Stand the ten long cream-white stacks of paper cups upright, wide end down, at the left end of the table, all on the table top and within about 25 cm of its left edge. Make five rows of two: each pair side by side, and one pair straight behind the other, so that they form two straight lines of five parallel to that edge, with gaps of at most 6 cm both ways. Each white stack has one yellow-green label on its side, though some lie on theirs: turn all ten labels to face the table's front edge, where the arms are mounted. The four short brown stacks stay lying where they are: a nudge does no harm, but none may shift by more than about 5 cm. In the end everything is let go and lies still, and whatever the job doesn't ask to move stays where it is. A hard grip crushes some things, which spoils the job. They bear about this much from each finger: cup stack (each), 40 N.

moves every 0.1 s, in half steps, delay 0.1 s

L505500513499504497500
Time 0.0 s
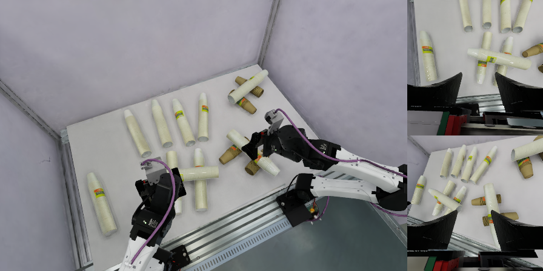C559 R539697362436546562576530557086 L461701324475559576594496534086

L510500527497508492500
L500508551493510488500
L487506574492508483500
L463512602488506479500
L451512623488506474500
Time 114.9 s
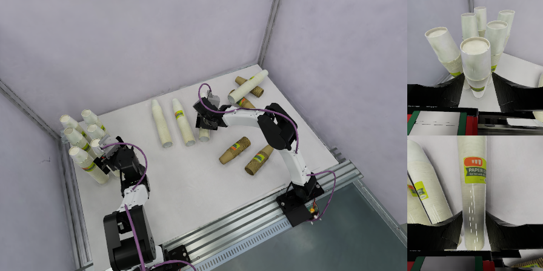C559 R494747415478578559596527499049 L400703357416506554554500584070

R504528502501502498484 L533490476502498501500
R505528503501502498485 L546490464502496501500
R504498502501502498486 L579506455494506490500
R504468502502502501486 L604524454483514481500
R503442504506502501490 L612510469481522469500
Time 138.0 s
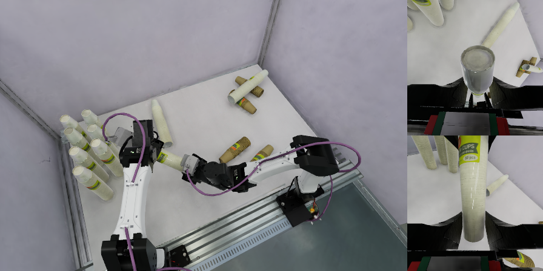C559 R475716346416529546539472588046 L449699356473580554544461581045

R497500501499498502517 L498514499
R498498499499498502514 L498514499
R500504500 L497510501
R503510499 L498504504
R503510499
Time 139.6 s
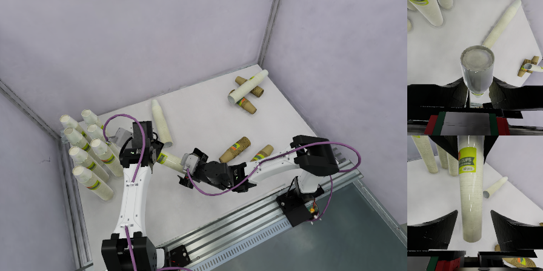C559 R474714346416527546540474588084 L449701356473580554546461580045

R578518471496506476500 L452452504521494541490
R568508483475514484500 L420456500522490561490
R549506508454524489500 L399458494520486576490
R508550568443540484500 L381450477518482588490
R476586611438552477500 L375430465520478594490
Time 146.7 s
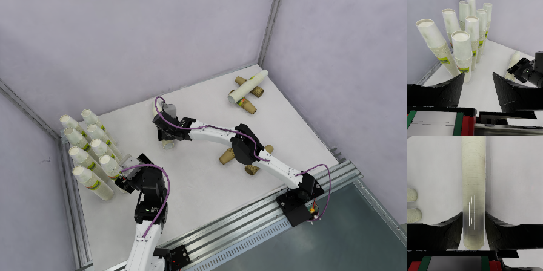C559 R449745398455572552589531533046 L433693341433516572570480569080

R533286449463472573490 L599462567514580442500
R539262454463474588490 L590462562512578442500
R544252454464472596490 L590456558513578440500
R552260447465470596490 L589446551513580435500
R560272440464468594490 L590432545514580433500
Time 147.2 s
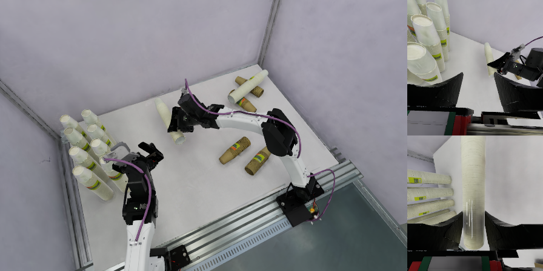C559 R463714390425560530566569528046 L444683353473521594580450534080

R568284431464464591490 L585422540514580429500
R575288425463462588490 L583418535513580426500
R582288419463460587490 L577416530507580424500
R587286415464458585490 L570410524505578423500
R581300408466456577490 L565402522504576422500
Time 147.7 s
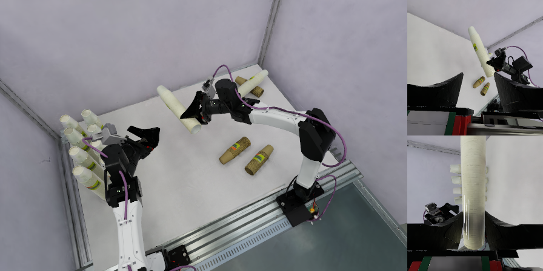C559 R478682382403524509525596510046 L452672363519517597558419503080

R574316404470454568490 L561398520499574422500
R552356405475456552490 L560408528492570428500
R534390410481458540490 L557418534485566433500
R520428430488468525490 L548436534484556446500
R513452449494478517490 L543452531482548454500
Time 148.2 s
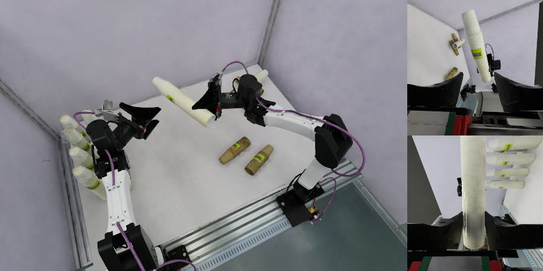C559 R486659371401494489495600494046 L458659374555504584519402492080

R512470461499486511490 L535468519486536469500
R508480469503490508490 L530476512490528480500
R509484476504492506490 L520480500494518488500
R509486476506494507490 L516482494497512492500
R508486477506494507490 L513486491498510495500
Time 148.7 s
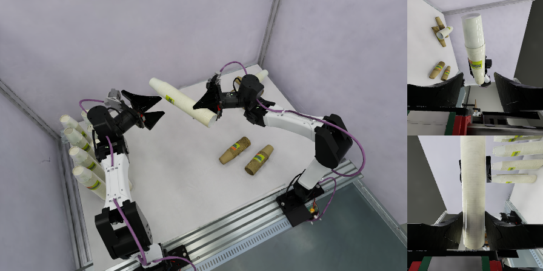C559 R487656369402492485493599491046 L461656378565501576506400496080

R508486477506494507490 L512488493497508496500
R508488477506494507490 L512492493497508496500
R508490479505494504490 L512492494497508496500
R508490479505494504490 L512492494497508496500
R508492479505494504490 L510492494497506496500
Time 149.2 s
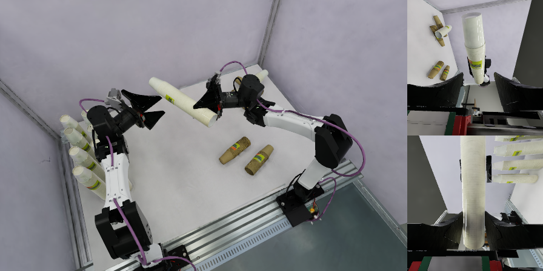C559 R487656369402491484492599491046 L461656378566500575505400496080

R508492479505496504490 L510492494497506496500
R508492479505496504490 L512494494496506498500
R507492481505496504490 L510494494498506499500
R507492481505496504490 L510494494498506499500
R507492481505496504490 L510494494498506499500
R507492481505496504490 L510494494498506499500
R507492481505496504490 L510494494498506499500
R507492481505496504490 L509494495498506499500
R508488484505496504490 L508496497496504498500
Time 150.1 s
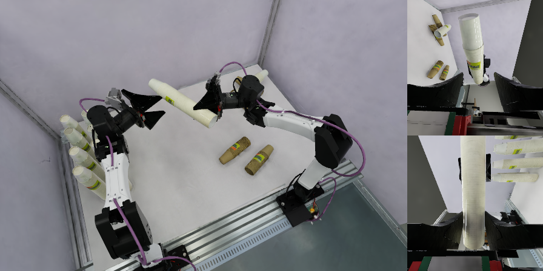C559 R487657368402491483492599491046 L462655377567500574505400495080

R508486488505498504490 L505500498
R506486492 L503504499
R504490495 L501506498
R504492495 L500504500
R504492495 L500504500
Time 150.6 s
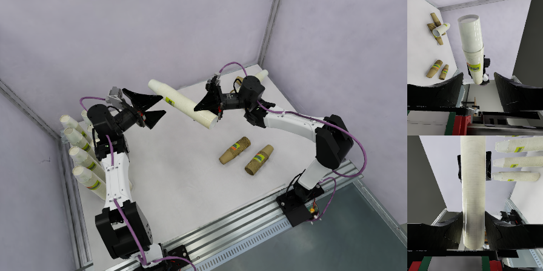C559 R487656367402490482491599492046 L463654377567500574505400496080

R504492495 L500504500
R504492495 L500504500
R504492495 L500504500
R504492495 L507504508497502496500
R504490495 L515502516495504496500
R504492495503500504490 L528502533495504496500
R502494496 L539502549495502496500
L544502552497502496500
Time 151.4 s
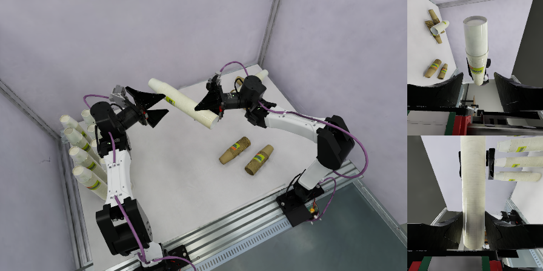C559 R488654366402489482490599494046 L467654380570500571504400496080

L541504553
L528502540
L514500531498496499500
L508498526498494499486
L507498528498494499486
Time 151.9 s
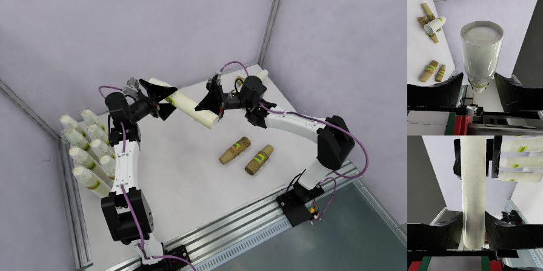C559 R488654366402488482489599494046 L474654387572500569503400497077

L505504522498494499472
L503506517498496499481
L498506513498496499487
L495504511
L495504511
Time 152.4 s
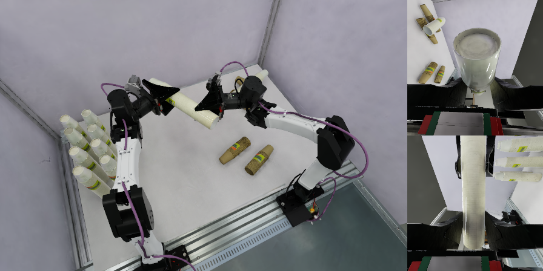C559 R488654366402488482489599494046 L476654388572500569503400497050

L495504511
L496504509498494499483
L496504509498494499483
L496504509498494499485
L496504509498494499487
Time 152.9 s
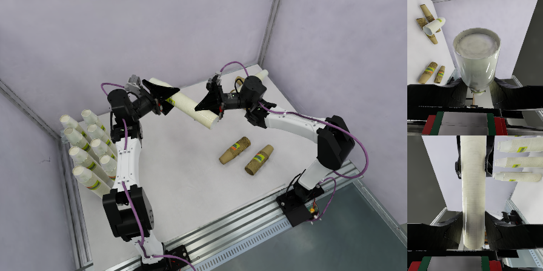C559 R488654366402488482489599494046 L476654388572500569503400497046

L496504509498494499488
L494504508498494499488
L496504509
R500500500500498500517 L494504508
R500500500500498500517 L494504508
R500500500500498500514 L494504508
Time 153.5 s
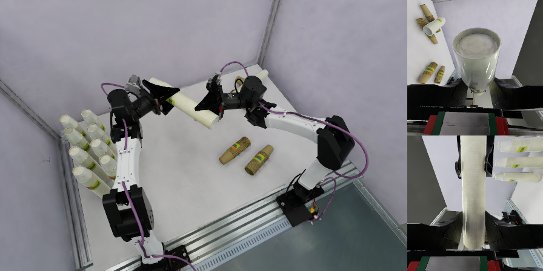C559 R488654366402488482489599494060 L475654389571500570503400498045

L498502504
R499506502
R499506502
R498506504 L502500496
R498506504497500496524 L502500496
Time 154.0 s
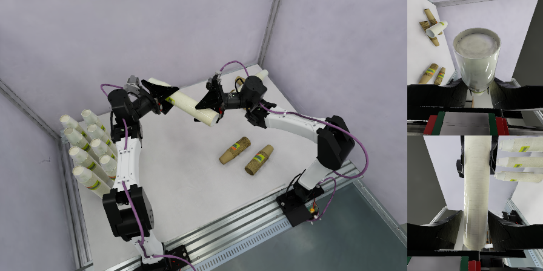C559 R488653365403487481488599495061 L475655390570501572503400498045

R498506504499502497524 L502500496
R497506505499502497517 L502500496
R497506505 L502500496
R497506505 L502500496
R497506505
R497506505
R505506509
R510504511
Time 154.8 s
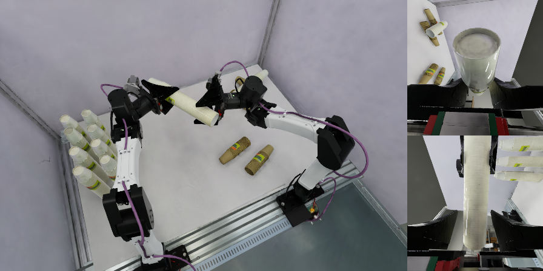C559 R488654365403488481489599494085 L475655390570501572503400498045

R524502514500498500500 L492496481
R537502511502494501500 L481494465503500504490
R560524537501500494500 L473498454501498507490
R577548556502504487500 L472490442504496511490
R586572594505524476500 L451486421512486526490
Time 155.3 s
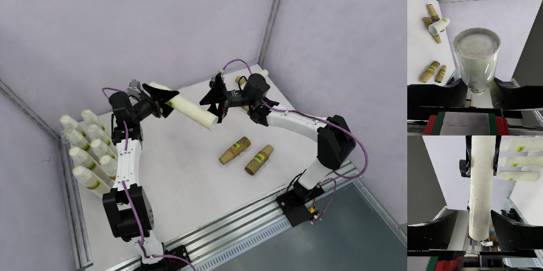C559 R495656371402490481491599494085 L473660388570504571503400503045

R585588620508540464500 L440492403517478539490
R573614632507550448495 L423510382520464556490
R562638636503554437495 L410524371523454568490
R558640638501558428500 L406542371520446578490
R564638641502560421500 L405552378516444583490
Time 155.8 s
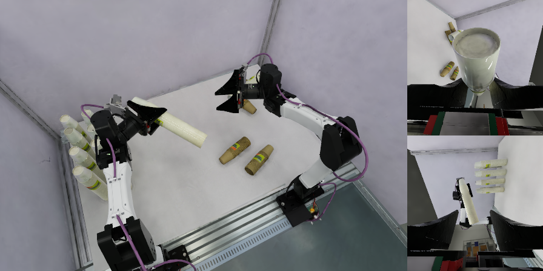C559 R508672395402515511515599496081 L460661367551513585531405496045

R573642641496560414500 L405562387508442586490
R584644637493560412500 L403570392502442585490
R592640628489560411500 L398572392494440583490
R600636620486560412500 L395570390492438582490
R607626615482562412500 L392566387487434583490
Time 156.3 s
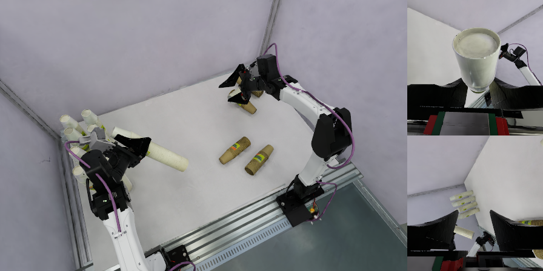C559 R519692422429557542554582481081 L445670346510524597570430510045

R613618611482562412500 L387562383485432579490
R621612604481566414500 L379552385484428576490
R629610596480568415500 L370544386483424574490
R624600588483568423500 L361538392484418572490
R617588584486568431500 L355530396485414570490
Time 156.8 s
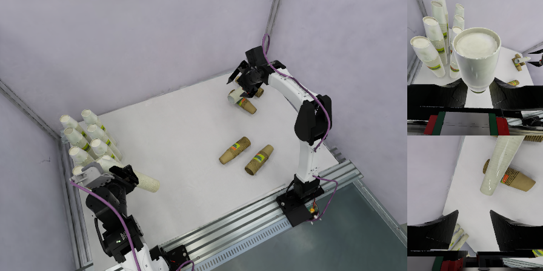C559 R533710443479582553573549453081 L427680326461523589582466546045

R599572571492560443500 L352532415486418562490
R586558561495554454500 L353528428487420556490
R565542540498540468500 L374524447489434546490
R548528525500528478500 L397518460491446538490
R539518512499520484500 L427506472493462528490
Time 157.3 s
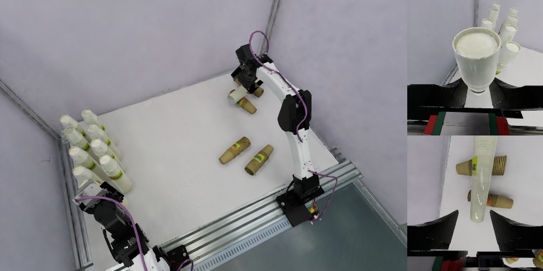C559 R543720456511584553569532435081 L406694315425519563563493577045

R531510506499514488500 L448496480497474521490
R526512506498510490500 L466482484501482516490
R523516502497510492500 L476474486506488516490
R523518502497508492500 L482476487505490513490
R523518502497508492500 L485482489504492511490
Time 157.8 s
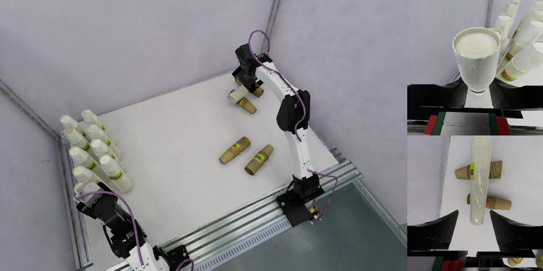C559 R544719456514583554567532433081 L401696314419517556557499582045

R522518501495508491500 L487486490503494508490
R522518501495508491500 L487486490503494508490
R522518501497508492500 L489488490501494507490
R522518501497508492500 L489488490501494507490
R522520501497508492500 L489488490501494507490
